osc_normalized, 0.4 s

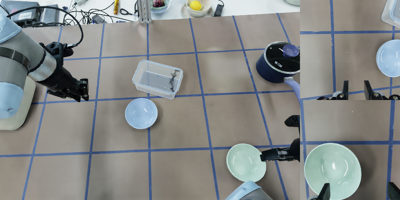R 251 -414 121, 0 17 -99, 0 -99 -17, 88. L 454 210 223, 0 -19 -98, 1 -98 19, 26. Camera 165 -38 793, 43 3 -90, -3 -100 -5

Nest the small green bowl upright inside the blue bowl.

[-0.011, -0.014, -0.115, -0.003, 0.005, 0.000, -0.56, 0.000, 0.000, 0.000, 0.000, 0.000, 0.000, 0.40]
